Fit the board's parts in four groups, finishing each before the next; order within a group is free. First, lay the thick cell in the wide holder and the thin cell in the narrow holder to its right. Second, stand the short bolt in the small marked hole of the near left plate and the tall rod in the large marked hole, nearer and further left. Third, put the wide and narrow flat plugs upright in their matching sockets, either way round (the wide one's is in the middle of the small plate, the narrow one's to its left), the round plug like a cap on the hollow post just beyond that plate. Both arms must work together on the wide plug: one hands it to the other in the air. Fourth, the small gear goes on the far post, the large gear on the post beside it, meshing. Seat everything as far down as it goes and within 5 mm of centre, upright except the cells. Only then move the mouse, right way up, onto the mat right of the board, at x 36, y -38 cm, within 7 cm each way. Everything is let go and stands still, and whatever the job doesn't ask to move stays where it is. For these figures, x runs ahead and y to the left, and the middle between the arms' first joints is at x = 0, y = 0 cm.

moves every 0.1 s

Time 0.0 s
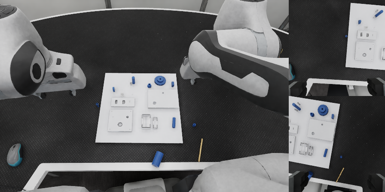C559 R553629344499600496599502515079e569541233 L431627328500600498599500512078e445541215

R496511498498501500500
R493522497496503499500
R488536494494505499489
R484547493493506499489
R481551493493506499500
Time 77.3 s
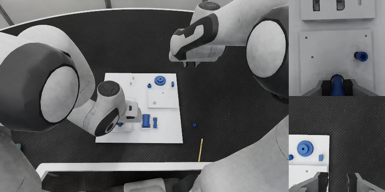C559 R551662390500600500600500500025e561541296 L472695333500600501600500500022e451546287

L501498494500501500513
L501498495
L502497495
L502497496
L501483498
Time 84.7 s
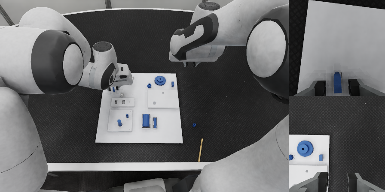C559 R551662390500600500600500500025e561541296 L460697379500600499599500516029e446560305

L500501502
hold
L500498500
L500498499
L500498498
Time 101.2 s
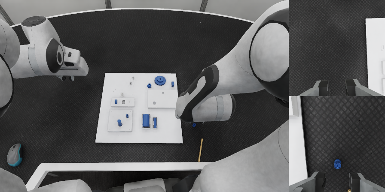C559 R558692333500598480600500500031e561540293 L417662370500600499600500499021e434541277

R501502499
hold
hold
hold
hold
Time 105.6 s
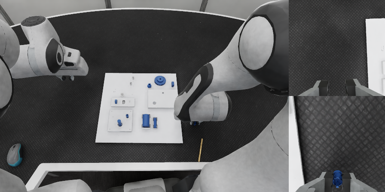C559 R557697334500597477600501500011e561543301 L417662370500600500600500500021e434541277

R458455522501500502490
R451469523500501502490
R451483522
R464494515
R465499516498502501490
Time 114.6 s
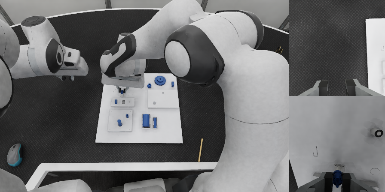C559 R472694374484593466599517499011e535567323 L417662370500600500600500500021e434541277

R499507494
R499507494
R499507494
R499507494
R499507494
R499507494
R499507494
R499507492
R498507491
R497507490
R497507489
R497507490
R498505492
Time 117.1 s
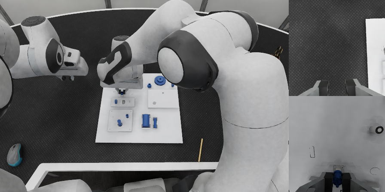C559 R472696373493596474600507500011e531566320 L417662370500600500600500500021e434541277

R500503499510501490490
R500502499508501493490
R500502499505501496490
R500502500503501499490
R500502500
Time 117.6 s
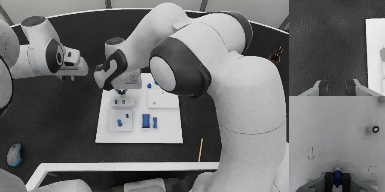C559 R472696373501598480600499500011e527565317 L417662370500600500600500500021e434541277

R500502500
R500502500
R500502500
R500502500
R501498499
R502494498
R502494498502500500514
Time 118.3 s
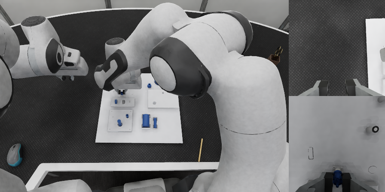C559 R472696373500598481600500500011e527565317 L417662370500600500600500500021e434541277

R502494498502500500514
R502494498501500500513
R503494499
R504493500
R504493501
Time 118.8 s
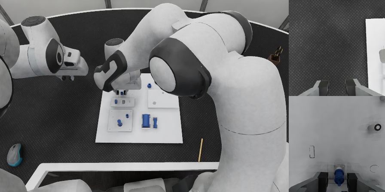C559 R471696373500598481600500500025e527565317 L417662370500600500600500500021e434541277

R510482502
R515472503498500500500
R528473506495500500500
R539477508491499501500
R545484509489498501500
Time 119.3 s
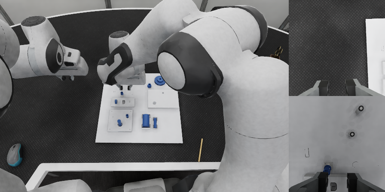C559 R478689376501598480600499498025e532561315 L417662370500600500600500500021e434541277

R548490509488498502500
R547494508487498502500
R542496507487498503500
R541496508486498504500
R540495510486498504500
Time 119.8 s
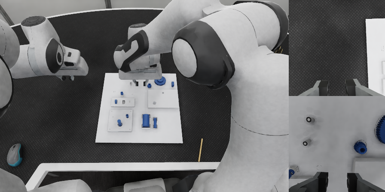C559 R497688380503595469600496499025e539560318 L417662370500600500600500500021e434541277

R537495512487498504500
R537495514487498505500
R537496515486498505500
R536498515486498505500
R537501517486498505500
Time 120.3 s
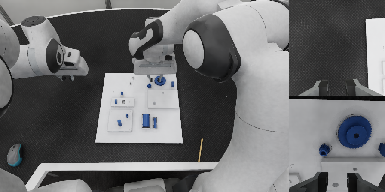C559 R514685384504590457600496500025e545560321 L417662370500600500600500500021e434541277

R537503518486498505500
R536504518487498505500
R532505517488498505500
R527505516489498505500
R521505514490497504500
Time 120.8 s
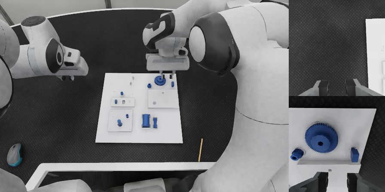C559 R528685389502585447600497500025e549564326 L417662370500600500600500500021e434541277

R517505513491497504500
R513505512492497504500
R510505510493497503500
R508506509494497503500
R507508508494497503500
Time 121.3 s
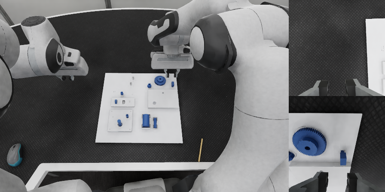C559 R533685391502583444600497500025e551567328 L417662370500600500600500500021e434541277

R507509508494497504500
R507510508494497504500
R507509508494497504500
R505507507495497503500
R502505506495497503500
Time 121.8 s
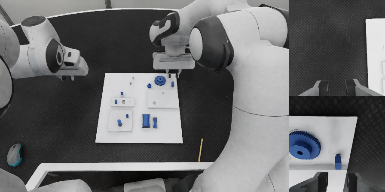C559 R536687392503581441600497500025e551569330 L417662370500600500600500500021e434541277

R500504505496497503500
R500503505496497504500
R500503505496497504500
R500503505497498503500
R499502505498499502500
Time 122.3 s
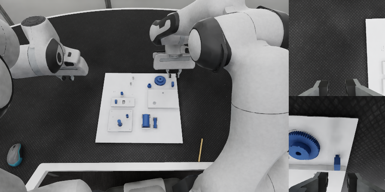C559 R536688392503579439600499503025e552571332 L417662370500600500600500500021e434541277

R498501504
R497500502
R497499500
R498498499
R499498498
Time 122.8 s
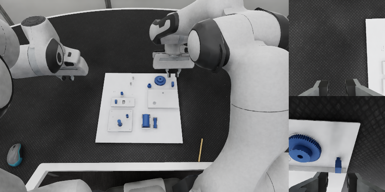C559 R536689393502579438600500503025e552573333 L417662370500600500600500500021e434541277

R500498498
R500498498
R500498498
R500498498
R500498498
R500498498
R500498498
R500498498
R500499498
R500499498
R500499498
R500499498
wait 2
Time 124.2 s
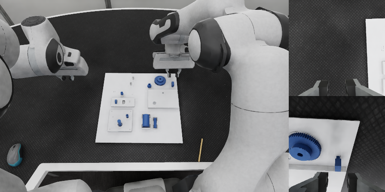C559 R536688393502578438600500503025e552572333 L417662370500600500600500500021e434541277

hold
hold
R500509498
R500515496
R500518496
R500521497
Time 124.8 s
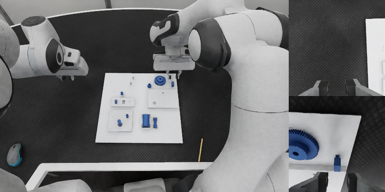C559 R536690391502578437600499503025e552572332 L417662370500600500600500500021e434541277

R499521499
R499521501
R499520502
R498520503
R498520503
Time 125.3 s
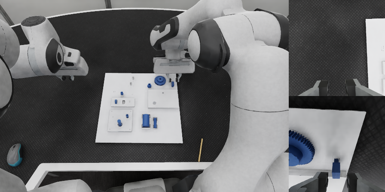C559 R537693389502578437600499503025e552573333 L417662370500600500600500500021e434541277

R498517504
R498516504
R498515504
R498513504
R498512505
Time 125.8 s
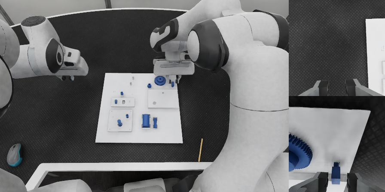C559 R537695388502578437600499503025e552574333 L417662370500600500600500500021e434541277

R498511505
R498511506
R498511506
R498510505
R499507504
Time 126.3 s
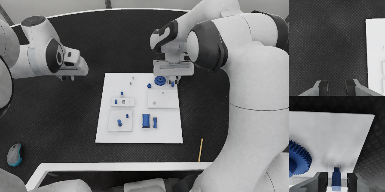C559 R536697389502578438600499503025e552575334 L417662370500600500600500500021e434541277

R499504504
R499500504
R499499504
R499498503
hold
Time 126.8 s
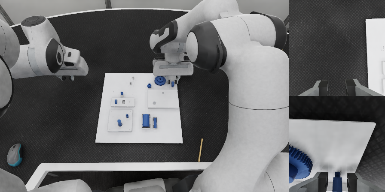C559 R536698390502579439600500503025e551576334 L417662370500600500600500500021e434541277

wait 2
R500500498
R500499498
R500499498
R500499498
R500498499
R501498499
R501499499
R501499500500500500475
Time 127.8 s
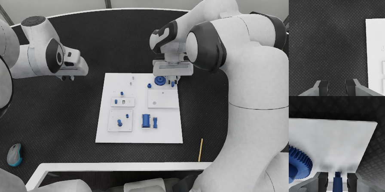C559 R536698390502579438600500503018e551576335 L417662370500600500600500500021e434541277

R501499500500500500475
R501499500500500500489
R501499500500500500490
R500499500500500500490
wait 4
R498485499 L511500500502501500500
R496470499500502500490 L522500501504503500500
R496468499 L524500501505503500500
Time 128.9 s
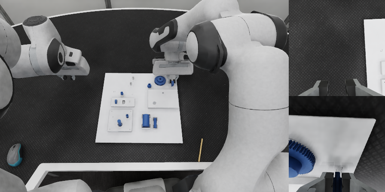C559 R535697390502578438600500502010e551575334 L418662370500600500600500499021e434541277

R486464498501506500490 L534501500507504499500
R476464495501510499490 L540501498509504499500
R467465491501513499490 L546500497510504499500
R473473490500511498490 L538498495508502499500
R470476487500512498490 L538497493508502498500
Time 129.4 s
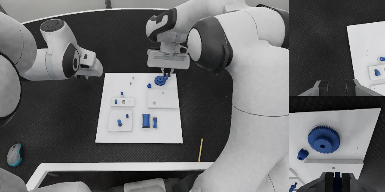C559 R526684390494579438600502492010e550569330 L433663373501600509599500490021e437541277

R467478486500514498490 L539495493509502498500
R462478485500515498490 L544494493511503498500
R470482486500512497490 L536494492509501498500
R471482487500512497490 L539494492509502498500
R470482488500513497490 L540494493509502498500
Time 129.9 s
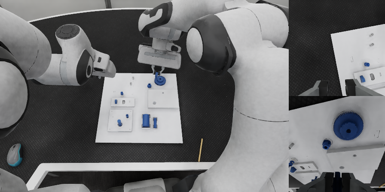C559 R514677388486578439598502480010e548566327 L446663374503598517599500484021e439540277

R467481488501515498490 L545494494511503498500
R476485489501511498490 L535495493508502498500
R482488490502509497490 L536496493508502498505
R486492491502508497490 L537496494509503498505
R487493492502509497490 L543497495511503498500
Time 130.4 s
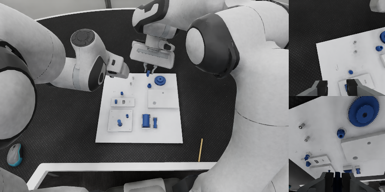C559 R504671386479577440595501469010e547563324 L462662375506596528597500478024e443541277

R491496493502507498490 L534498494508502498500
R495499494502506498490 L536500494508503497500
R499501495503504498490 L537501497508503497500
R500502496503504498490 L543501498510504496500
R500502496503504498490 L533502497507502497500
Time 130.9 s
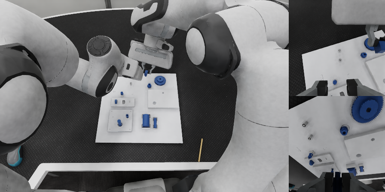C559 R502670385478577440594501466011e547562323 L475661375509593536596501472024e445541278

R500501496503504498490 L536502498507503496500
R501500495502503498490 L535500500507503496500
R501499496 L537499502508503496500
R501499498 L534500503507502496500
L531500503506502496500
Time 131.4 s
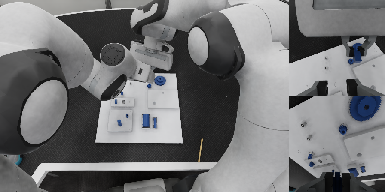C559 R502670384477579443593500463011e547560321 L489661375514589543594501466024e451543280

L526500504505501496500
R501501502 L521500504505501496500
R501501502 L517500504504500497500
L515500503504500497500
L513499503503500497500
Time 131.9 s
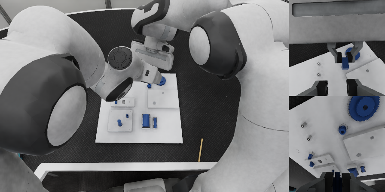C559 R502670384477579443593500463011e548560321 L495661376517587546593501464024e456544281

L513499502503500497500
L513499502503500497500
L512499502503500497500
L509499502502499497500
L507499502502499497500
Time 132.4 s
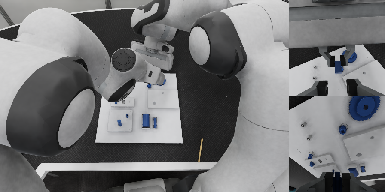C559 R502670384477579443593500463011e548560321 L498662376518586548592502462024e458545281

L504499502502498497500
L503498502502498497500
L503499501501498497500
L504499501501498497500
L503499501
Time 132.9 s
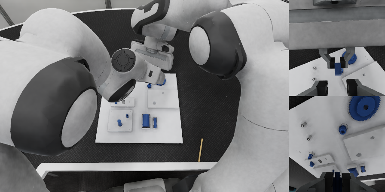C559 R502670384477579443593500463011e548560321 L499661376519585549593501463024e459545282

L502500500
L501500500
hold
hold
hold
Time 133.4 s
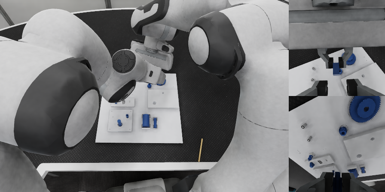C559 R502671384477579443593500463011e547560322 L499661376520585549593500463024e459545282

hold
L502505504
L503510507
L503511508
L503513509
L503512509
L503511509
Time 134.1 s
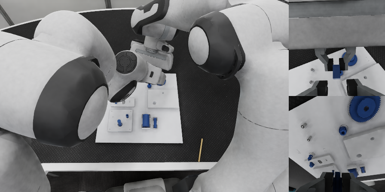C559 R502671384477579443593500463011e547560322 L500665378519585549593500463024e461547285

L502509508
L502508507
L502508507
L502507506
L502507506
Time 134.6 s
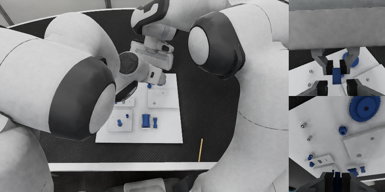C559 R502670384477579442593500463011e547560322 L500668380519585549593501463024e463549288

L501505505
L501503504
L501501503
hold
L500500501500500499475
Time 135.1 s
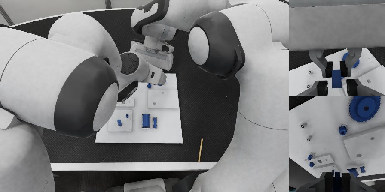C559 R502670384477579442593500463011e547560322 L501668381519585549593500463018e464550289

L500500501500500499475
L499500501500501500489
L499500500500501500489
L499500500500501500489
hold
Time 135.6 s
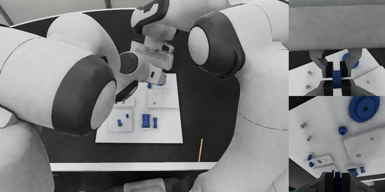C559 R502671384478579442593500464011e547560322 L501668381520585549593499464011e463550289

hold
hold
hold
R500500499500500500515
R500500499500500500515
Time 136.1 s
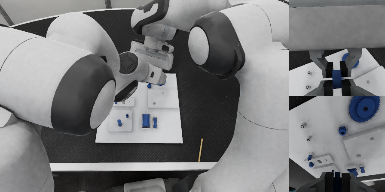C559 R502671384478579442593500464018e547560322 L501668381520585549593499463011e463550289

R500500499500500500515
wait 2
L502500499
R501495503 L502500499
R502491506
R505481513
